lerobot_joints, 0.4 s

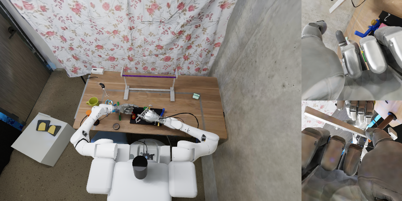R joints -25 -59 -73 -113 -67 4 -40, 377 80 185, 41 70 -58, -27 -51 -82, 1, tips -52 -156 230, -53 -165 232, -29 -143 139, -8 -144 135, 11 -149 126. L joints 41 58 28 -93 -69 39 -39, 458 106 201, -29 -90 32, 23 -39 -89, 22, tips -62 151 219, -62 182 221, -33 154 124, -12 156 120, 8 162 113. Camera -193 -43 1420, 51 2 -86, 5 -100 0
{"right_j1.pos": -25.1, "right_j2.pos": -59.5, "right_j3.pos": -73.5, "right_j4.pos": -112.7, "right_j5.pos": -67.3, "right_j6.pos": 4.2, "right_j7.pos": -39.5, "right_grip.pos": 1, "right_thumb_x.pos": -52.5, "right_thumb_y.pos": -156.2, "right_thumb_z.pos": 229.9, "right_index_x.pos": -53.1, "right_index_y.pos": -165.1, "right_index_z.pos": 231.6, "right_middle_x.pos": -28.9, "right_middle_y.pos": -142.7, "right_middle_z.pos": 138.9, "right_ring_x.pos": -8.3, "right_ring_y.pos": -143.7, "right_ring_z.pos": 134.5, "right_little_x.pos": 11.4, "right_little_y.pos": -148.9, "right_little_z.pos": 126.0, "left_j1.pos": 40.9, "left_j2.pos": 57.6, "left_j3.pos": 27.9, "left_j4.pos": -93.0, "left_j5.pos": -69.5, "left_j6.pos": 38.8, "left_j7.pos": -39.1, "left_grip.pos": 23, "left_thumb_x.pos": -61.8, "left_thumb_y.pos": 151.1, "left_thumb_z.pos": 219.5, "left_index_x.pos": -61.5, "left_index_y.pos": 181.5, "left_index_z.pos": 220.6, "left_middle_x.pos": -33.0, "left_middle_y.pos": 153.5, "left_middle_z.pos": 123.6, "left_ring_x.pos": -11.8, "left_ring_y.pos": 156.0, "left_ring_z.pos": 119.8, "left_little_x.pos": 8.1, "left_little_y.pos": 161.5, "left_little_z.pos": 112.5}

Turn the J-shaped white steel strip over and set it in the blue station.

{"right_j1.pos": -22.4, "right_j2.pos": -57.9, "right_j3.pos": -73.7, "right_j4.pos": -108.1, "right_j5.pos": -71.3, "right_j6.pos": 7.3, "right_j7.pos": -45.2, "right_grip.pos": 0, "right_thumb_x.pos": -52.6, "right_thumb_y.pos": -156.0, "right_thumb_z.pos": 230.0, "right_index_x.pos": -53.3, "right_index_y.pos": -165.8, "right_index_z.pos": 231.9, "right_middle_x.pos": -28.9, "right_middle_y.pos": -142.7, "right_middle_z.pos": 138.9, "right_ring_x.pos": -8.3, "right_ring_y.pos": -143.8, "right_ring_z.pos": 134.5, "right_little_x.pos": 11.4, "right_little_y.pos": -148.9, "right_little_z.pos": 126.0, "left_j1.pos": 30.5, "left_j2.pos": 51.5, "left_j3.pos": 36.0, "left_j4.pos": -84.7, "left_j5.pos": -64.2, "left_j6.pos": 44.1, "left_j7.pos": -48.6, "left_grip.pos": 25, "left_thumb_x.pos": -61.7, "left_thumb_y.pos": 151.3, "left_thumb_z.pos": 219.4, "left_index_x.pos": -61.4, "left_index_y.pos": 181.1, "left_index_z.pos": 220.5, "left_middle_x.pos": -33.0, "left_middle_y.pos": 153.5, "left_middle_z.pos": 123.6, "left_ring_x.pos": -11.8, "left_ring_y.pos": 155.9, "left_ring_z.pos": 119.8, "left_little_x.pos": 8.1, "left_little_y.pos": 161.5, "left_little_z.pos": 112.5}
